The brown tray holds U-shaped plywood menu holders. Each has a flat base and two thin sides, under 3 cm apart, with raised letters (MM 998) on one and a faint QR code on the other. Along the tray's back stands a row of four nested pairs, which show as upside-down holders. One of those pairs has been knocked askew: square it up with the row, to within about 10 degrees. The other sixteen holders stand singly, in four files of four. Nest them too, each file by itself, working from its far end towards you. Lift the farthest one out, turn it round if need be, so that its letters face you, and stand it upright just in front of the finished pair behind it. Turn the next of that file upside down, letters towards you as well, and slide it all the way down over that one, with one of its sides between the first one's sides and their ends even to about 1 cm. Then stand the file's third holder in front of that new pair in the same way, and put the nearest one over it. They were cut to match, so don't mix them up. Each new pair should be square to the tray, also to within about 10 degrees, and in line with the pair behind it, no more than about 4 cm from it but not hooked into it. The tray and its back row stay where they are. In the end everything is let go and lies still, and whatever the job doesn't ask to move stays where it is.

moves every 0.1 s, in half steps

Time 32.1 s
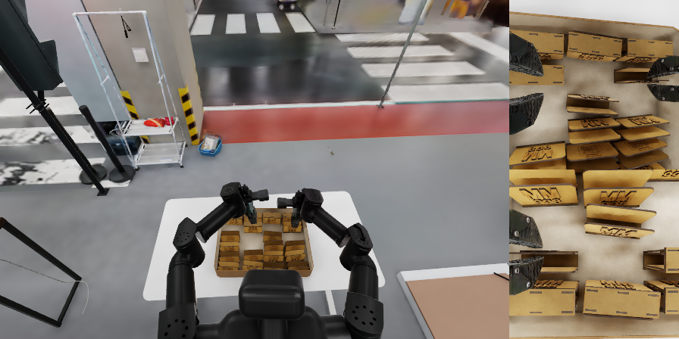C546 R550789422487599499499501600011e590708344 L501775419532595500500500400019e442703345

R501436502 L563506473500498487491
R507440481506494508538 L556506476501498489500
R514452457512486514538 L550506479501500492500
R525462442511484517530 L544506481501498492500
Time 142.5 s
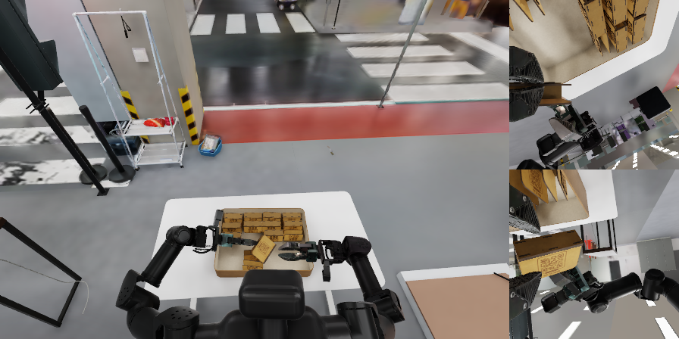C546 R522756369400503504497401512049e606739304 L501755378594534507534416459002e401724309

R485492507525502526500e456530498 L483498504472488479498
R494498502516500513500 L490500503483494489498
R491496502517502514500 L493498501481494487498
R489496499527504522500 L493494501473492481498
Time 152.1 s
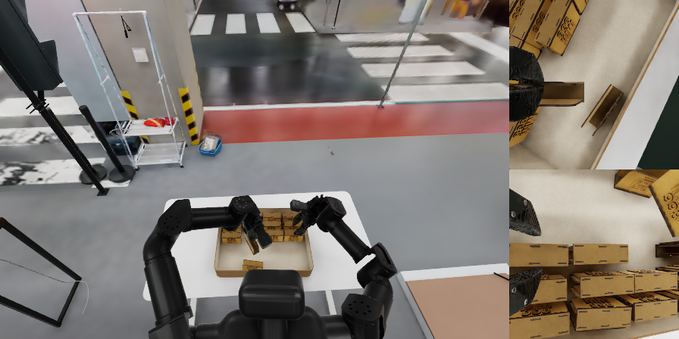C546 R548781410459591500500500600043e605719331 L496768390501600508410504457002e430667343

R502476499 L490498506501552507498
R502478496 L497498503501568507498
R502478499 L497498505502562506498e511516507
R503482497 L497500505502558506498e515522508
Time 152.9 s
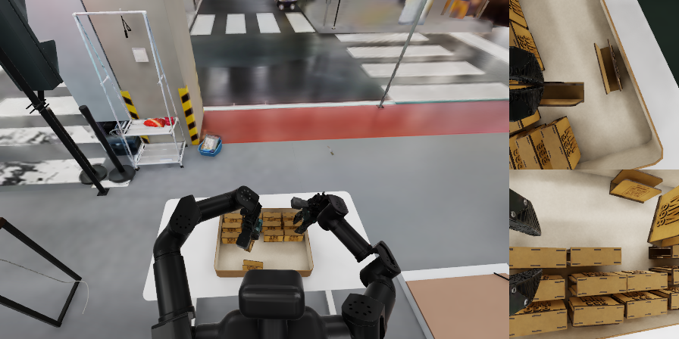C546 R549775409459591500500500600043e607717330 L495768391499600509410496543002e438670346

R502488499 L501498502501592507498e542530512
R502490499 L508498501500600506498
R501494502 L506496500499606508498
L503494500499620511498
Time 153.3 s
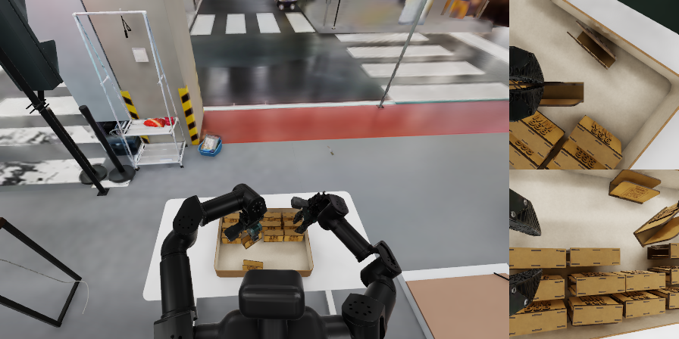C546 R549774409459591500500500600043e607716330 L496769391502600509447494585002e442672347

L500490500500638516498e490424485
L493486501503610516498e491432486
L483488489499578517498e492450488
L480494486498538513498e495474494
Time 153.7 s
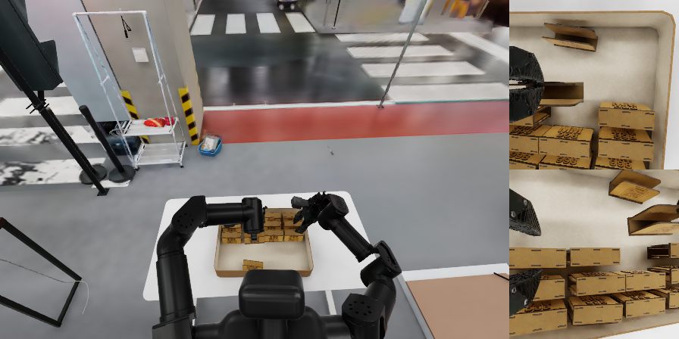C546 R549774409459591500500500600043e607716330 L496768391501600508496492600002e442665346

L490498498501508504498
hold
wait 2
L498504528496502501498
L495510554490502501498
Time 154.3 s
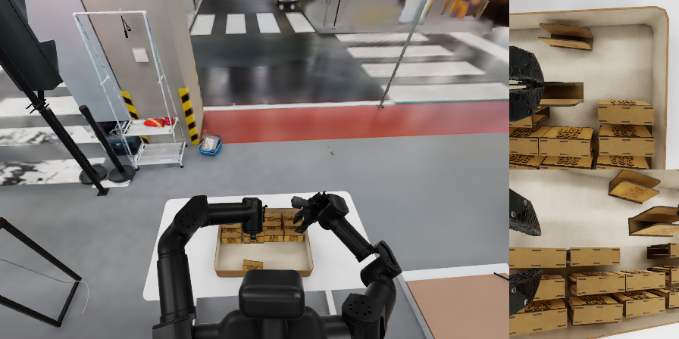C546 R549774409459591500500500600043e607716330 L496768394501600505500495600002e443665346

L490518566490500501498
L489526562490500501498
L493542545
L496556535e519562510
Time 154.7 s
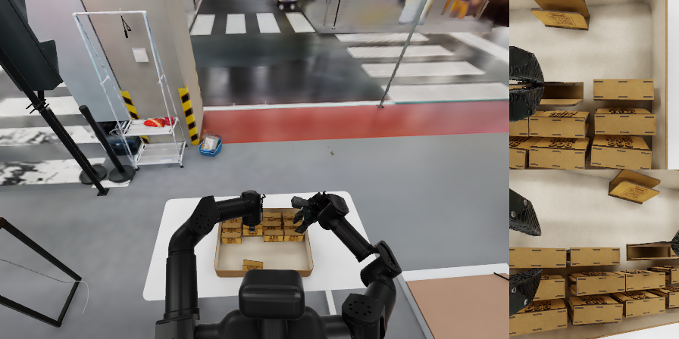C546 R549774409459591500500500600043e607716330 L494774406500600501500499600002e450671348

L500566518e512568508
L505568509
L506568500
L502568499
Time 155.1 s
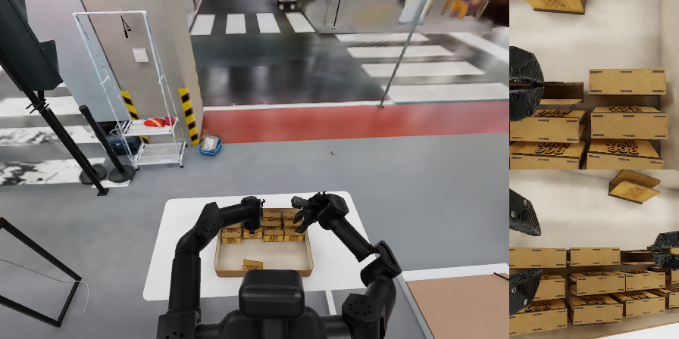C546 R549774409459591500500500600043e607716330 L495788408500600501500499600002e453683349

L500552497
L502532496
Re507490502 L501512502500500500514e493524498
Re507490502 L500504500500500500510e490520498
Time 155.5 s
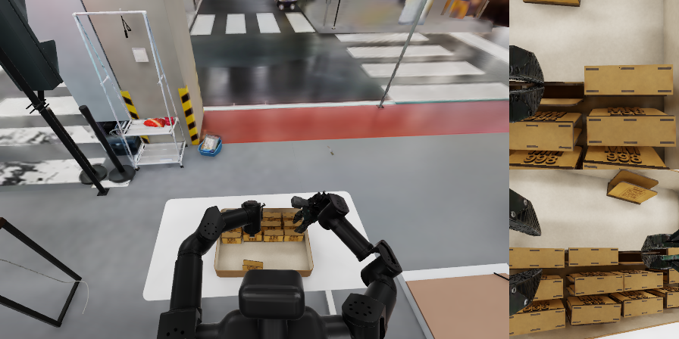C546 R548774409459591500500500600043e607716331 L494793408500600501500499600007e454688348

R506500500 L505502496499498498507
R502502499 L503498497
L503484497
L502470499
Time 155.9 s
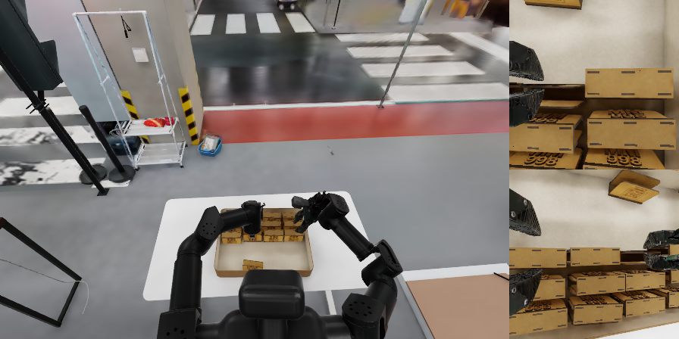C546 R549774409459591500500500600043e608715331 L495792408500600500500500600011e452688348

R476502484500500500472 L501450502e480480501
R450504469500502500472 L501436502e477474501
R445508463500502500478 L490440482501492492538
R452508468500500500491 L476448465501484489538
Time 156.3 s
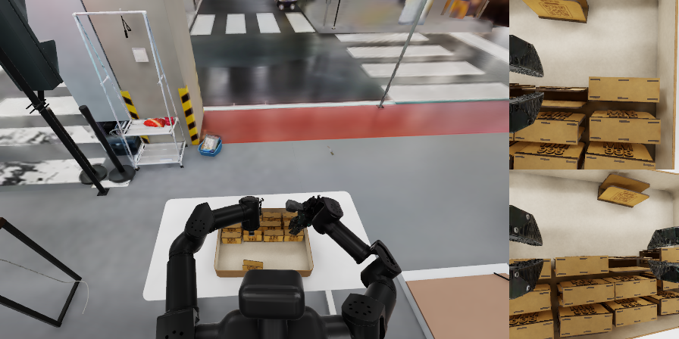C546 R541774404459591501502500600017e607717330 L492781405502600500495500600029e445683348

R458506472 L468454459498480488528
R454506471500502500500 L477452457498478486511
R449508467 L471452456500474484500
R458508472 L480464470501482489500
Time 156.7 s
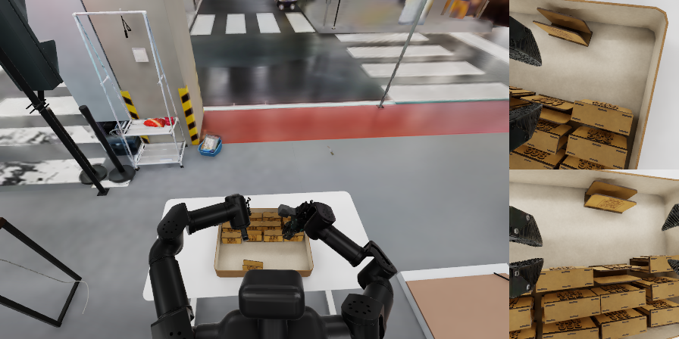C546 R532775398460591501504500600016e604720330 L486771397511599501478501598048e428680344

R457508471500500500500 L484466469497482487500
R448510466500504500500 L479464460494474484500
R435514458 L474462467496470483500
R438516458500502500500 L481466469495470481500
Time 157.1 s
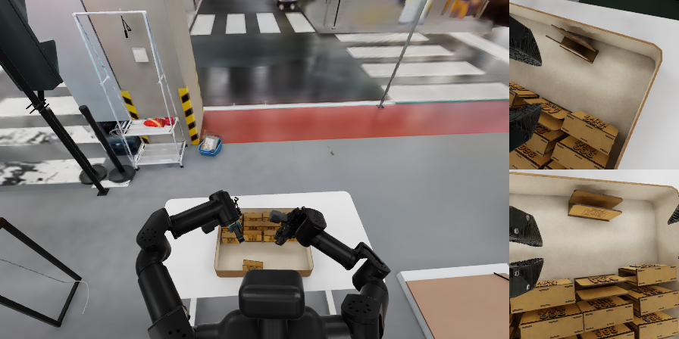C546 R522778391460592503507500600016e600724330 L481764390522598502461507592048e417682339

R440514459 L485472473493470480500e450500472
R435514458501500502500 L488476479492470481500e454492471
R438514458501502502500 L484480487491470484500
R439514455 L488484489490470482500
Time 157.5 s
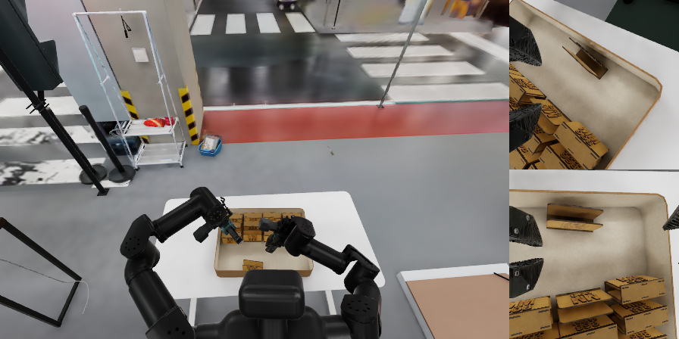C546 R511780383460591504509500600016e593728330 L479760386534594502444519580048e408683334

R440512459498500501500 L491490489490472482500
R448512466500502500500 L492492494490476485500e473490478
R460510474 L497496497492482488500e481480484
R468506477 L491498502495486494500
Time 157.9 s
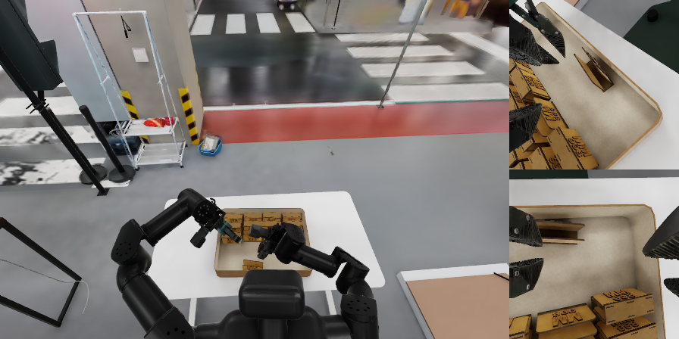C546 R502782378460591505511500599016e587731330 L478758384543590502435529570048e403683330

R475506482 L494500500495488494500
R476506484500500500500e476516494 L497498500495490494500
R480504486e478516492 L499500498496492495500
R483506486 L498500501496492495500
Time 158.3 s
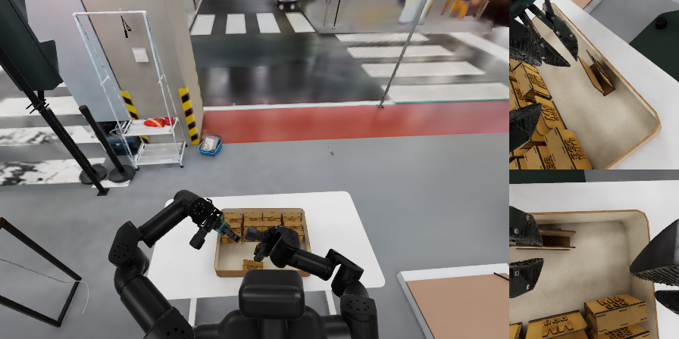C546 R497783375460591505511499599016e583734329 L478758384547588503431535564048e402683328

R487506490498502501500 L499500498496494495500e492488494
R487504490 L497500500497494497500e492486494
R492502494
R492502496 L500500500494488492500
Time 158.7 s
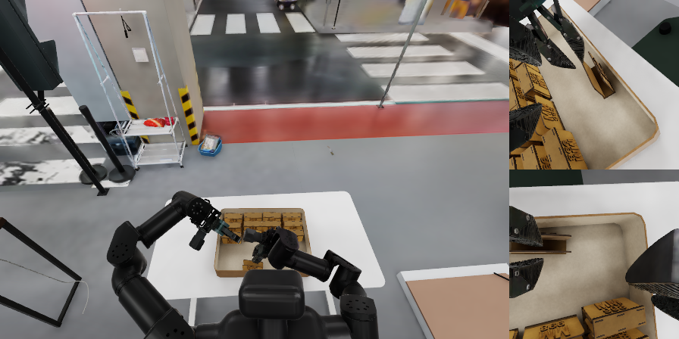C546 R495784373459591505512500599016e581735329 L478758384549587503429538560048e401682327

R489504493502502499500 L501498502487478485500
R492502494 L496504501491484489500
R493500495 L494504500497494497500
L500502497
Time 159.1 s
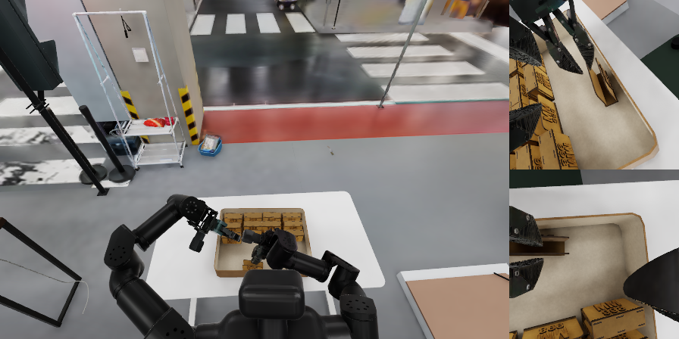C546 R494784372460591505513500599016e580735329 L477758384554584503427545552048e399683326

hold
hold
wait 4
R501516502 L500500500494488492500
R503532503 L500498500484476484500
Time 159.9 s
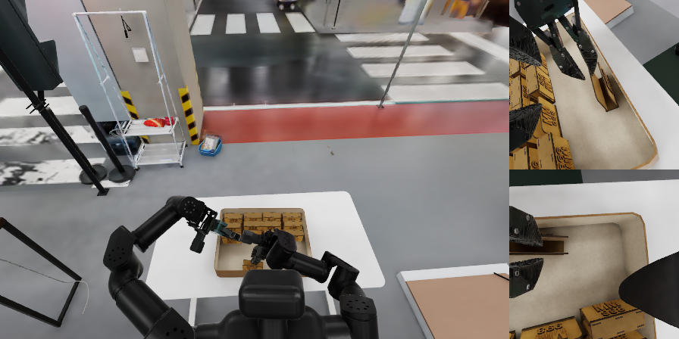C546 R494785373460591506512499599016e580736328 L478757384556583503427548549048e398684325

R503540500 L496502501479472481500
R503538500 L497502503480472480500
R502528499 L496504501479474481500
R502520499 L496504501477474482500
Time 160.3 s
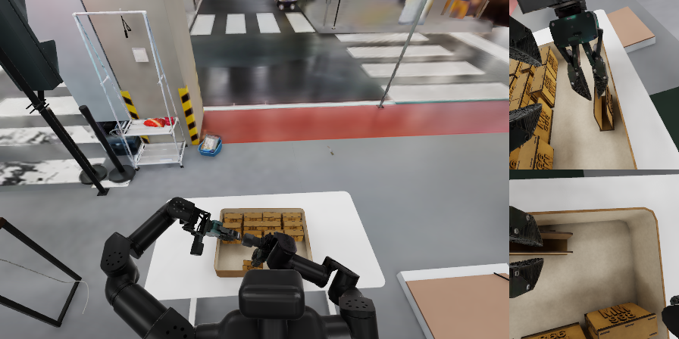C546 R494793373460592506512499599016e580739325 L478757384568573504428566522048e395687321

R500510500498500501485 L497502503477474482500
R500506500498500501485 L496504501476476481500
R500500500500500500491 L496504501476478481500
L498504501476478481500
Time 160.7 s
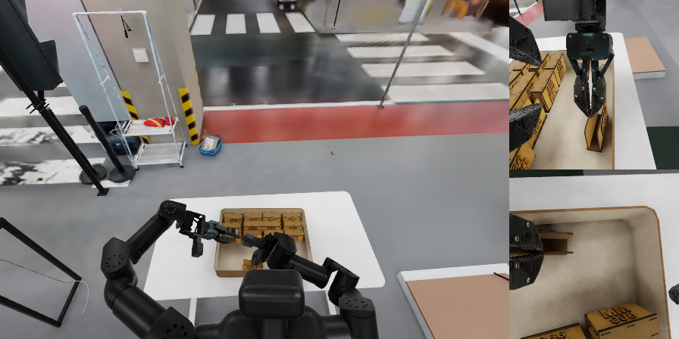C546 R494793373460591506513500599002e580739324 L479757384578563504437578498048e394690320

R500484500e494500502 L498504501475478482500
R500468500e494494508 L496504501473480481500
R497448500 L496504501473480481500
R498434501 L499504498472482482500
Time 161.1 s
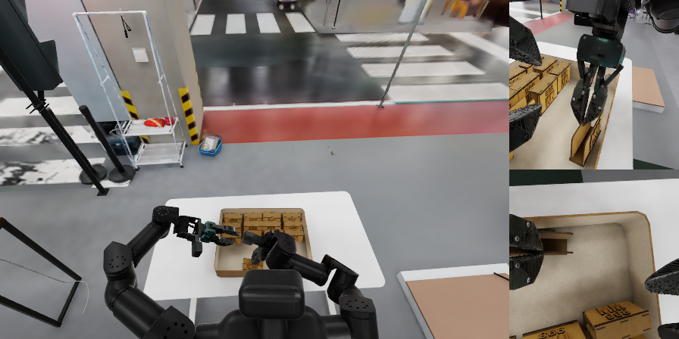C546 R494786372460591505513501599003e579737327 L478756384585552505451583473048e394694319

R498428504 L499504498470484480500
R500428506501500502499 L498504501470484480500e508530501
R500428503500498513499 L499506498470486480500e508532501
R496432501501496523499 L502502499470486480500
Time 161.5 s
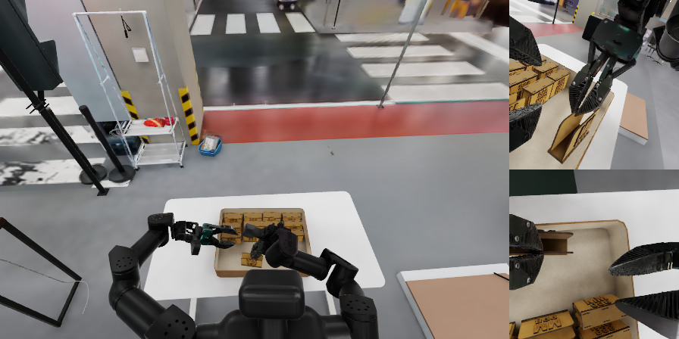C546 R494771373454589505511500599003e579735329 L478756384592539505469581450048e396699319

R507434505500496531499 L500504500469488482500
R511438509500496537499 L500504497470490480500
R529456522498498538499 L499506498469490482500
R545466535498498538499 L500506497468490480500
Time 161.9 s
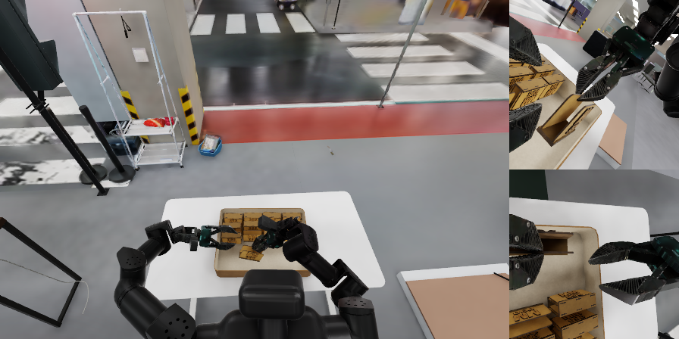C546 R496759376432574502506502600003e584741319 L478756385596526506485570430048e398704320

R551478538497498539499 L500506497468492480500
R547482537497500539499e526522447 L502506496469494482500
R537486529498500538499e519516455 L502504499469496482500e509536489
R536486527500498537499 L502504496468496480500e507538486
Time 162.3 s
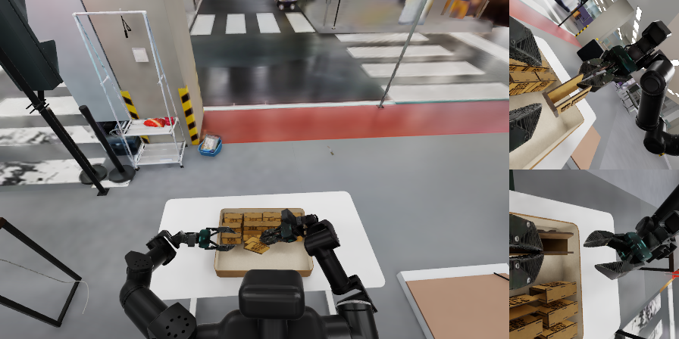C546 R504754383414552500502503600003e588746309 L478756384599514505497553415048e400710319

R528490521498498538499 L521496500469494479500
R521492516499498533499 L537492500472498482500
R516496510499500524499e508502488 L536492499481500487500
R513492510500498528499e509502489 L526496499477500485500
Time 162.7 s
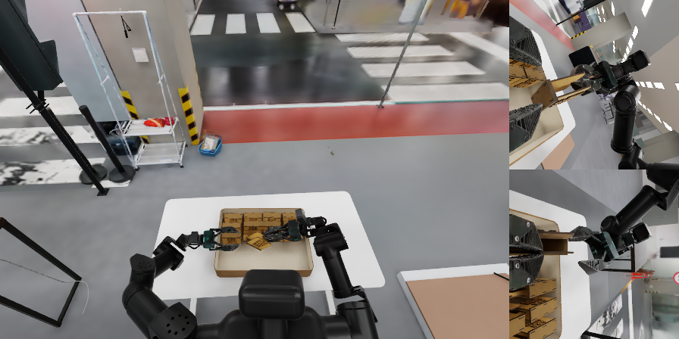C546 R507751386405531498499502600003e587749305 L483755385600503506504536407048e402713319

R517494511500496534499 L521494500470500480500
R515496511498498538499 L521496498469502479500
R511494509498498538499 L518494500470502480500
R508498506498500523499e510496502 L511496501481502487500
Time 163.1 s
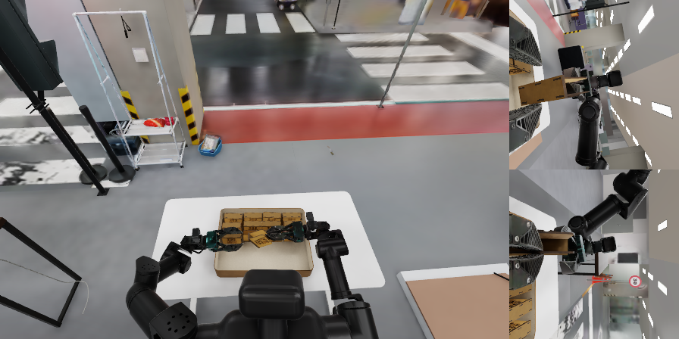C546 R510750388400506497497502600003e583750304 L487754384599491506507514401048e404717318

R508496506499500524499e514494507 L513496500481504487500
R511496504501496533499 L513494502472504482500
R505502503498498520499 L511496501483502489500
R504494507501500523499e496494517 L511496501e503510495
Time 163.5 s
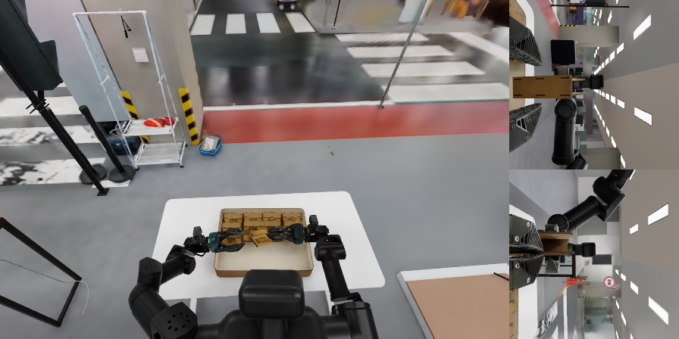C546 R511749388401488495495500600003e582749306 L489754384599484505505500400048e405719318

R511486509503498534499e486492527 L513494502e502508496
R507504505497498521499 L505494503
R498500504
hold
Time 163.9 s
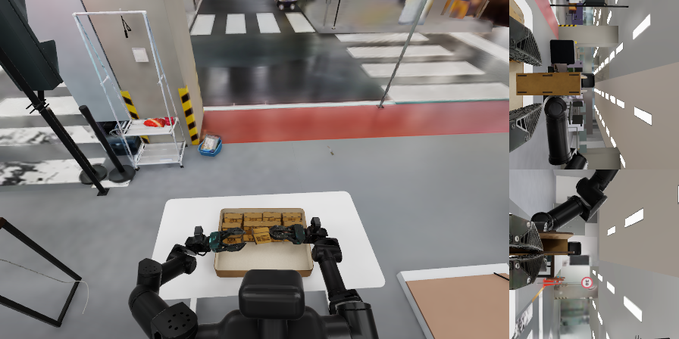C546 R512748389403476495495500600003e581749308 L490753385598483505505500400048e406720318

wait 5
L527496504
L550494507
L551490501
Re526490506 L536492499
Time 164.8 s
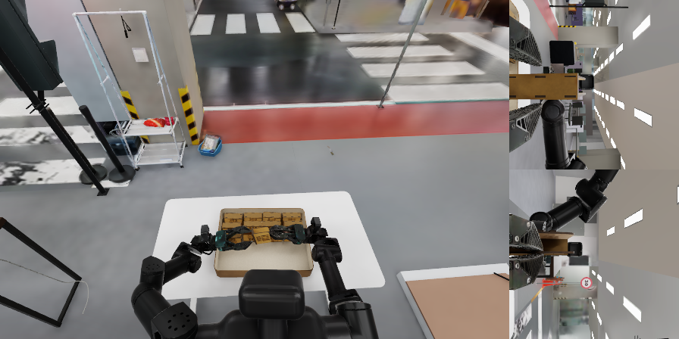C546 R512748389403475495495500600003e581748309 L497752386598483506506500400048e407720320

Re532488507 L520496499499502498495
R503508497 L513498497499502498495
L506500498500502500474
L502500499500502500476
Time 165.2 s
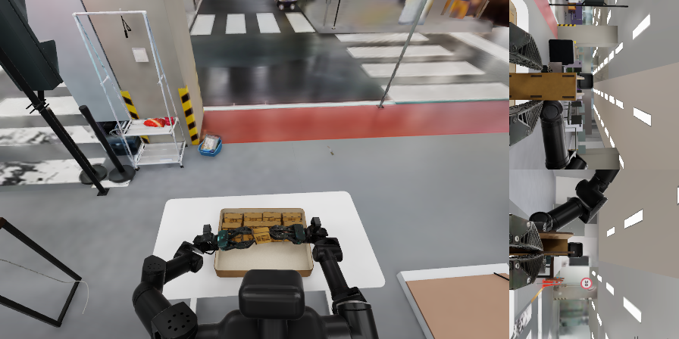C546 R512748389403476495494500600003e584747309 L499752385598483505505500400036e408720320

L502500499500500500482
L501500502500500500488
L501500502500500500488
L501498502500500500488
